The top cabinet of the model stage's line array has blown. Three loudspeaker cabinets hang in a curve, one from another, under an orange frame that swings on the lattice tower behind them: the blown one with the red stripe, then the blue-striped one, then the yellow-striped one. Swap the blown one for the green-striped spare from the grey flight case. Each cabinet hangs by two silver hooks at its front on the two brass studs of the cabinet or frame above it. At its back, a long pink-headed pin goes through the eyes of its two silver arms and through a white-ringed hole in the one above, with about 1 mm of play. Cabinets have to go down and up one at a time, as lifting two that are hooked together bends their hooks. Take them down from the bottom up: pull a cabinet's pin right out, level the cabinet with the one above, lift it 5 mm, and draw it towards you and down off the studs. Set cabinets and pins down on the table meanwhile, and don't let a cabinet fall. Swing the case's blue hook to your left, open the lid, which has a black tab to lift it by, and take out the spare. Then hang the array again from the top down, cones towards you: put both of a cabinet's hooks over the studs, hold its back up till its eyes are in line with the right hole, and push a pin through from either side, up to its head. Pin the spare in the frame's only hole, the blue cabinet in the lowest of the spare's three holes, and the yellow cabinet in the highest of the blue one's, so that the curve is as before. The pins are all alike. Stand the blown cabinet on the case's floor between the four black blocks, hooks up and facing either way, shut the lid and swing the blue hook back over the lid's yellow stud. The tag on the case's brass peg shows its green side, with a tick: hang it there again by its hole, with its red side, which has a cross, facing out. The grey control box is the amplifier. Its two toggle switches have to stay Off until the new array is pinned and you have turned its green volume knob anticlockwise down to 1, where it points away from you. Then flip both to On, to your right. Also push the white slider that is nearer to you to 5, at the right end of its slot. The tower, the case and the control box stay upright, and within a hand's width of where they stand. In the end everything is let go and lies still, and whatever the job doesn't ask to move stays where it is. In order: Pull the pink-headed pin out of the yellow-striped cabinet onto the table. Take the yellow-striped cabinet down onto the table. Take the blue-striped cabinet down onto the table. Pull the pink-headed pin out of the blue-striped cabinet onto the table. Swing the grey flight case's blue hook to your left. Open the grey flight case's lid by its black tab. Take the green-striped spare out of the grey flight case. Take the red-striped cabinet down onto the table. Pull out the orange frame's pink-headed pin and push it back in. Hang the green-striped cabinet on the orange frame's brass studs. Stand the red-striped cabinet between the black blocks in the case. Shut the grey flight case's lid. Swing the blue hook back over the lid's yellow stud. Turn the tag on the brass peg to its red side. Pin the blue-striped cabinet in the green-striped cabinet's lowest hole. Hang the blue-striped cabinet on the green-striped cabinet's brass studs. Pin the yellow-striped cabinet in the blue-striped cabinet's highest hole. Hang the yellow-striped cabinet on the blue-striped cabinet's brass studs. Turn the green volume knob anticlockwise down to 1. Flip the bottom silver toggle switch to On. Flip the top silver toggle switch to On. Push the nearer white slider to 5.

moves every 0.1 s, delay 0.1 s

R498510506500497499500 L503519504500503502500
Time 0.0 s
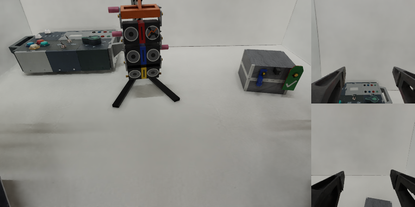C537 R574492353495505600600500505067 L430479350502490600600502499068

R492521509498492498500 L504523504500505502500
R486540516497485496500 L506541508499508505500
R479546518496479494500 L508553511498510508500
R474547518496476494500 L511562512498513509500
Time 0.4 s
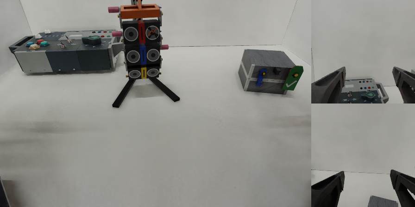C537 R570503358481508598598497520067 L433492353512491599599506489068

R470538513496475495494 L516557510498518509500
R468530510496475496494 L520550508498521509500
R469522511497475496492 L523544507498523511500
R470518512497475497495 L526541506498525512500
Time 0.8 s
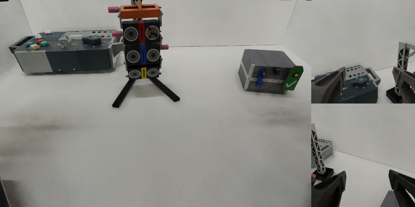C537 R559517361453517586587493549061 L440511356537498593592516464068

R470517512497475497493 L525537507499526512500
R470517511497475496495 L525536508499526512500
R469517511498475496493 L524535508499525512500
R468518510497475496495 L525536508499525512500
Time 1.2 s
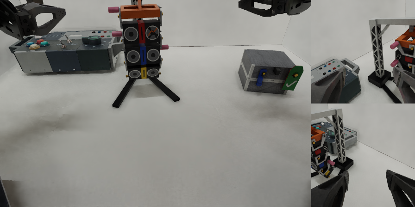C537 R549525365430524568568492573053 L450525358564508576573526436068

R467517510497475496493 L526536507499526512500
R467517510497475496500 L528537506499527512500
R468518510497474496493 L527537507500527513500
R468518510497474496500 L527537507500527513500
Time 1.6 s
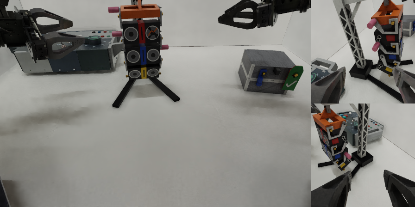C537 R538533367415531542542494590045 L459539360583520552545532416068

R468516510498475496494 L525536507500525512500
R468516510498475496500 L524535506500523512500
R467516510498475496493 L519529506500516508500
R468516510498475496495 L515524505500511505500
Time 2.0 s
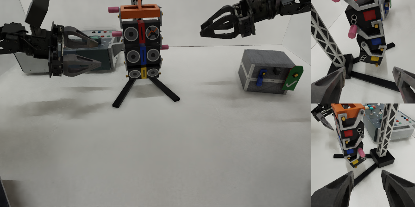C537 R527542370408537513513497599038 L467553362591532526515534407068

R468515510498474496493 L511520505501505503500
R468515510498474496495 L508518504
R478506508499483497500 L505509504
R488498505501492499500 L502501505
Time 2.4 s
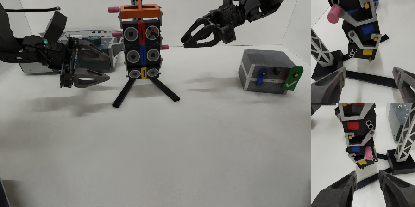C537 R518550372410542485485503599031 L470561362591535521509533406068

R496492504 L500496505
R498490505 L500495504
R498490505 L500494504
R498490505 L500494504
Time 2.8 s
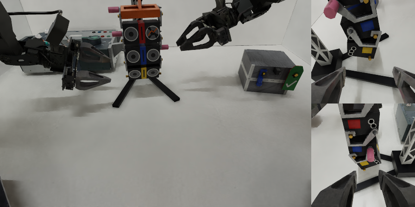C537 R517550372411542483482503598031 L470561362591535522510533406068

R498491504 L500494503
R498491503 L500495503
R499493503 L500495502
R499494501 L500497501
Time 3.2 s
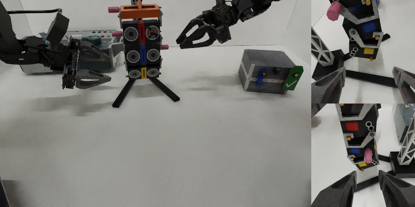C537 R517549373411542484483502599031 L470561363591535523510534407068

R499496501
R500499500
hold
hold
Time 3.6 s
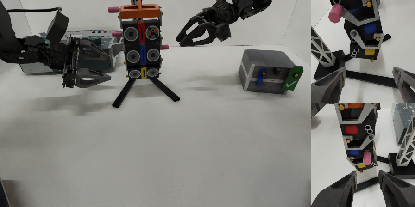C537 R517548373411542484483501599031 L470560363591535523510535407068

R492502499 L508501502
R485503498 L515502504501499500500
R480505496500500499495 L521503505
R479506497499500499495 L522504506501499501500
R479507497499500499495 L522505506
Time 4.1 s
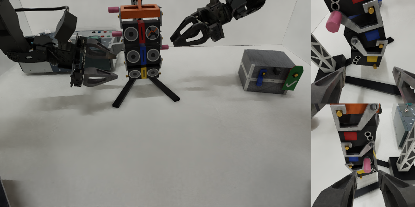C537 R511548372411542484483500599027 L476560365591534524510537408068

R480509497 L522506506500498501500
R487509499 L522508505
R494508499 L521508505499498501500
R500508500 L513507504
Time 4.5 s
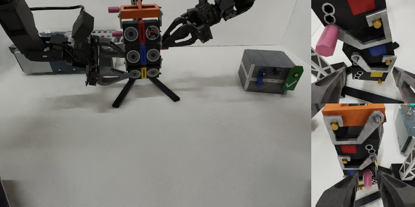C537 R506548372411542484482500598025 L484560367590535526512538408068

R501507500 L505506502
R501507500 L500505501
R501507500 L499505501
R501506500 L499505500
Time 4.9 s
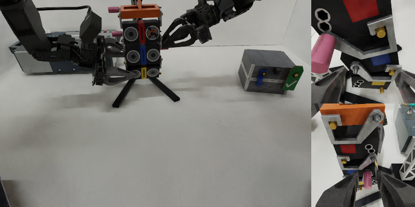C537 R506549372411542484482501598025 L486561368590535527512539409068

R501504500 L499505500
R501502500 L499504500
L499503500
hold
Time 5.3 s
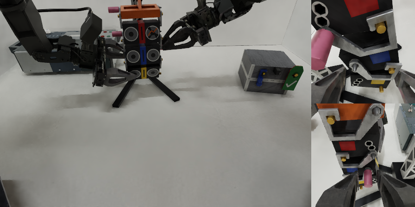C537 R506550371411543484483501598025 L486562367590536526512538408068

hold
hold
R501501500500500500491 L500500500500500500492
R501502500500500500491 L500501500500500500492
R501501500500500500495 L500501500500500500495
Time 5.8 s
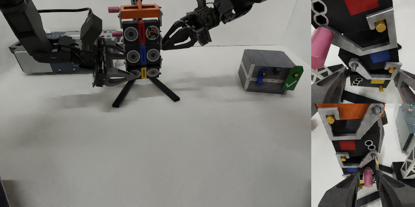C537 R506550371411543484483502598017 L486562367590536526512538408061

hold
R500500500500500500491 L500500500500500500460
R500500501501500500491 L500500500500500500460
R500500500501500500495 L500500500500500500460
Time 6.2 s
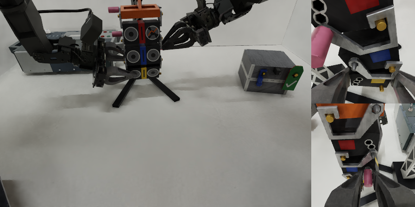C537 R506550372411543484483502598011 L486562367590536526512537408054

L500500500500500500460
L500500500500500500460
hold
R510500501500500500504
R520500503
R535500505
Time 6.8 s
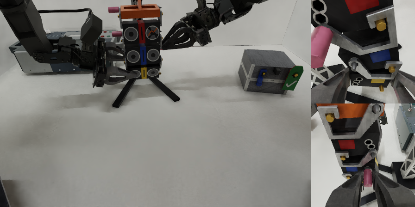C537 R507550372411543484482501598011 L486562367590536526512538408054

R545500507
R549500507
R549499508500500500490
R544499504
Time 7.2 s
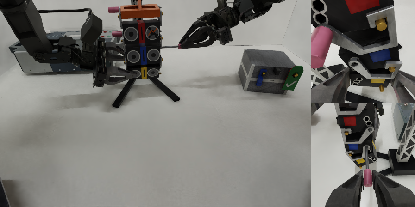C537 R523550374411543484483502599011 L486562368590536526512538408054

R540499500501499500504
R527498488
R516496478
R508494469
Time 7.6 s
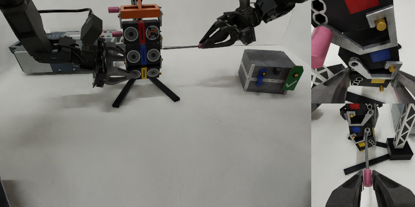C537 R534551373411543485484501599011 L486562367590536526512538408054

R504493467
R504495478
R503496489
R502498494
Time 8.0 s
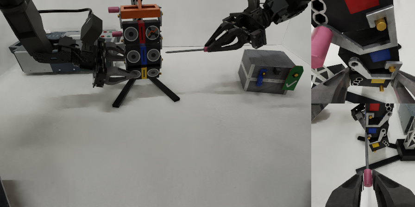C537 R534550365411542484483501598011 L486562367590536526512538408054

R501498496
R501497496
R501497496
R501498497
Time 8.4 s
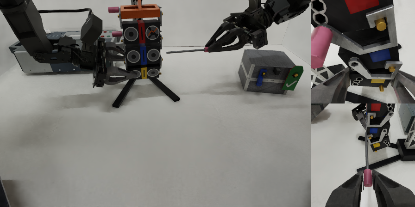C537 R535549365411543484483501598011 L486562367590536526512538408054

hold
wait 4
R493500499499500500500
R486500497
R482501498
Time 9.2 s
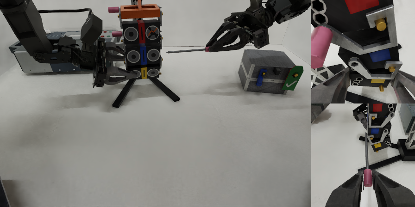C537 R534549364411542484483501599011 L486562367590536526512538408054

R480500498
R484500499 L500501497493500499490
R488500501 L501502495487500498490
R492500501 L501503494483500497490
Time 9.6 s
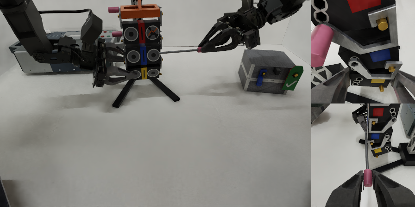C537 R529549364411542484482501598011 L486563366590537524513530405054

R495500501 L501503495482500497490
R496500501 L500503494482501497490
R496500501 L500503494483501497490
R497500501 L500499496486500498490
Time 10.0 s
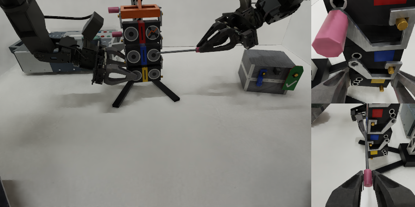C537 R528549364411543483482501598011 L487564364591537515514507401054

R498500501 L500496496488500498490
L499497498494501499490
L499496500
L499497502
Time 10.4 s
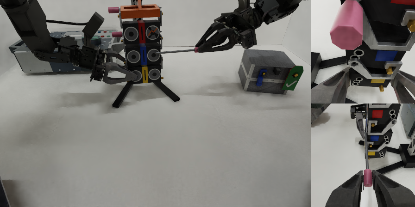C537 R528549364411543483482501598011 L487564362592538511514496401054

L499497502
L500497498
L500497494
L501497491
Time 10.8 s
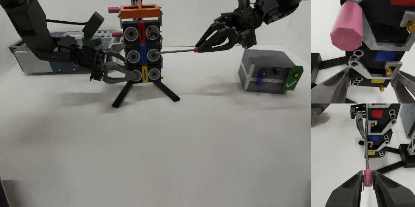C537 R528549364411543484483502598011 L487564362592537511513496401054

L502497488
L501497492
L501497495
L501496498
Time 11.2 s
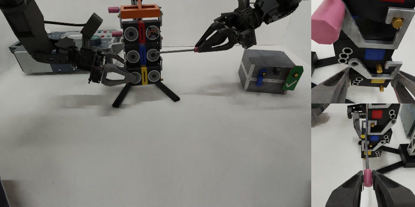C537 R528549364411542484483502598011 L486564360592537511514496401054

L502496498
L502496498
L502496498
L502497498
L501499499
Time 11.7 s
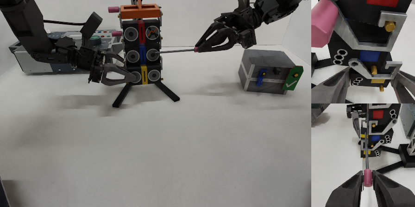C537 R528549364411542484483501598011 L487563359592537511513496401054

hold
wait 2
L500504501
L500509503
L500516503
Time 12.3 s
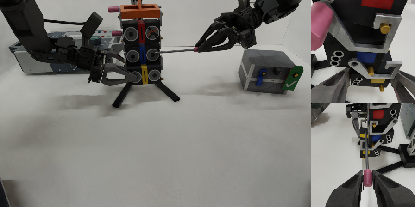C537 R528549364411543484483501598011 L487563359592537511513497401054

L500520503
R516500503 L499522502
R530500505 L499522502
R541501503 L501516487501499500490
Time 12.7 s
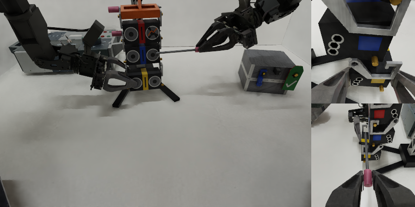C537 R531549364411543483482501598011 L487569359592537511513497401054

R544503501500502500500 L503510474504499501490
R538508484500505500500 L496505460501500500490
R533512469501507501500 L489502454497500500490
R528515451500509501500 L474500454492499499490
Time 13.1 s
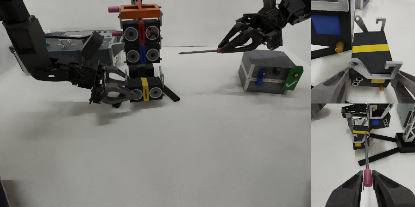C537 R545552361410542488487501599011 L487571348592537511512501401054

R525517442501511500500 L462499455489499498490
R522520442500511500500 L467511468491498498490
R520523445500511500500 L479521480494499499490
R513533458499508501500 L492524487495500499490
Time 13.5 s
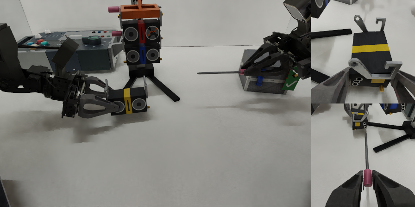C537 R556560343410543502500496600011 L477573337593536510513492401054

R507541469498506501500 L497520491496500499490
R500549480496503501500 L497513496
R497552486496501501500 L497508498
R497540491497500501500 L497505499498499500514
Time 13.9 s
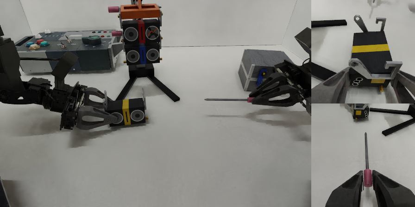C537 R557574338410543504503497600011 L477576335593536508512491401054

R498528495 L497505499498499500514
R499514496 L497505498498499500512
R498506495 L497505498
R498501495499500501519 L497503499
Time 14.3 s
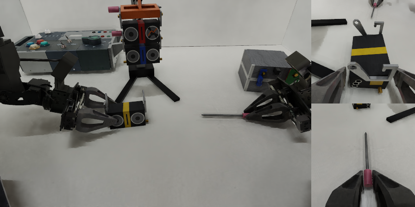C537 R557581338410543504503498600011 L477577335593536509513490401066

R498500494499500501520 L499502499
R498500494499500501514
R498500494
R498500494
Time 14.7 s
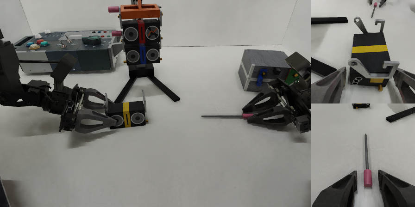C537 R557581338410543504503497600030 L477577335593536509514490401066

R499500495
R499500496
R498500496
R499500498
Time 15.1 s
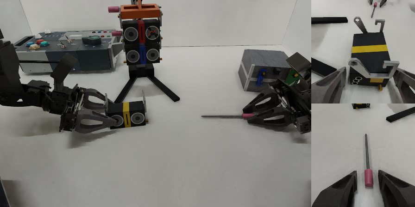C537 R557581337410543504504498600030 L477577335593536509514490401066

R499500498
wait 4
R510483499 L488484500
R521466499 L476468500
R522448502 L474449502
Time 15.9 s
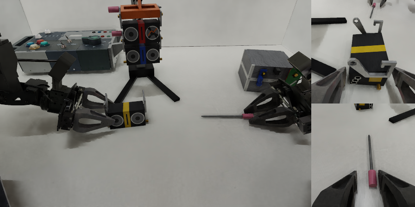C537 R559577336409542503503499600030 L473573335593536508513489401066

R516440504 L480440501
R493450513501498501506 L490437506505501503482
R475463522501496501506 L494437513509501506482
R456476531501494502511 L495445527511501508471
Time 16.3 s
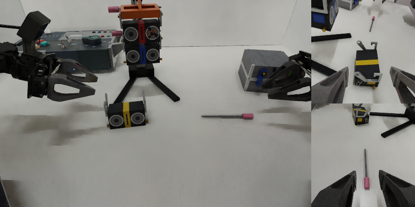C537 R560561338409542502502501600035 L467553338592539510514494401050

R448483539502493502508 L496452536511501508480
R445486545503493503512 L498468550508501506489
R444486547503494503508 L499479559505501504500
R444487546502494504512 L502489558503501502500
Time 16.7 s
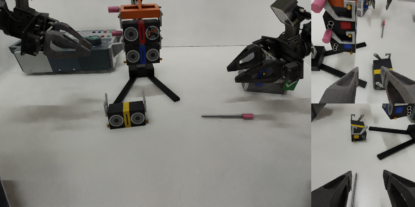C537 R541557349408539494493501600049 L465541353588545514514503401031

R443487546502494504509 L506494553
R443486546502494504512 L512497536
R442485546503494504508 L517497521
R448486538503496503508 L520497511
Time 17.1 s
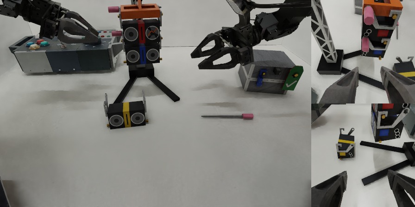C537 R522554362408536486485501599063 L466541366588546513513504401031

R453487529503497503500 L521496508
R462489519503499502500 L515496507
R468490511503500502500 L509496506
R479491509 L506495505
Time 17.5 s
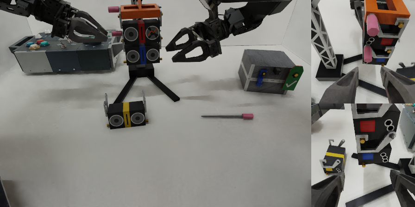C537 R508553367408535483482501598067 L470541367588546513512504401031

R488491509 L505496504
R494491510 L504496505
R495491510 L504496504
R495491510 L503496503
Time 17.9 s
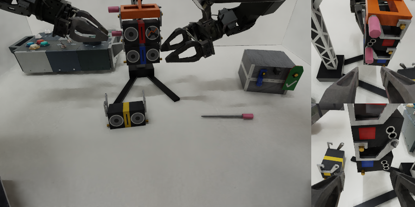C537 R506553367408535483482500598067 L471541368588546514513504401031

R496493507 L502498502
R497495504 L501499502
R499497502
R499497501
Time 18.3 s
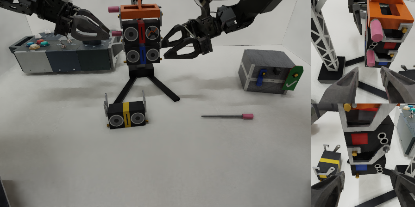C537 R506552369407534484483499599067 L471540368588546514513505401030

R499498501
R500498500
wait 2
R494499499 L506500500
R488498498 L512499500
R483499497 L518498500500501499493
R480498497 L519498501501501499493
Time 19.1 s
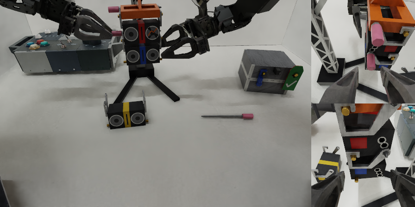C537 R502552368407534484483499598067 L475540368588546514513504401028

R487498499 L512498501
R494499500 L505500500
hold
R501499502
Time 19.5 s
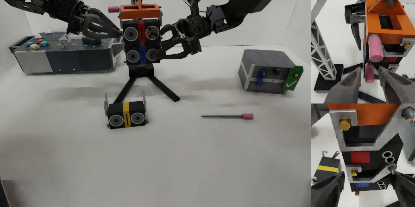C537 R499551367407534484482499598067 L478540369588545513513505401024

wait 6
R501500501500500500493 L499500500500500500492
R500500501500499500493 L500500500500500499492
R501500500500499500460 L500500500500500499486
R501501499499500499460 L500500500500500500490
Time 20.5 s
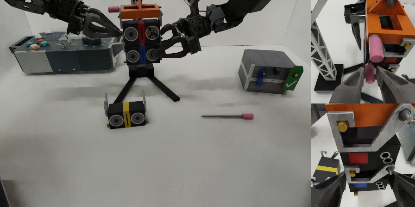C537 R499551368407534484482498598054 L478540369589544514513505401012

R501501500499500500460 L500500500500499500495
R501501499499500500460
R501501500500500500460
L490500499
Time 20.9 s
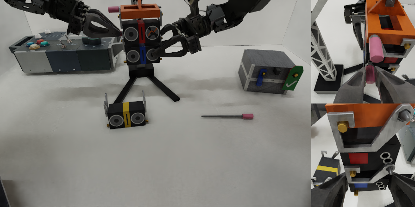C537 R499551368408534484482499598054 L478540369589544514513505401011

L480500497
L465501495
L455501495
L451500495
L451500494
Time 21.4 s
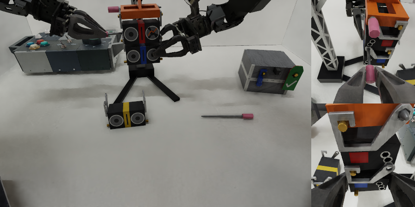C537 R499551368407534484482499598054 L466540367589544513513504401011

L455499491
L460499489
L477494480
L492491471
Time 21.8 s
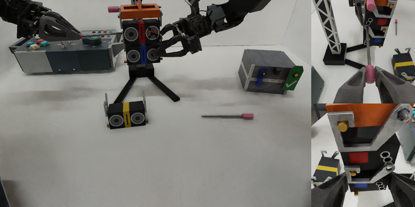C537 R499551368407534484482499598054 L452540363589544515514504401011

L502488465
L504488463
L501492476
L499496488
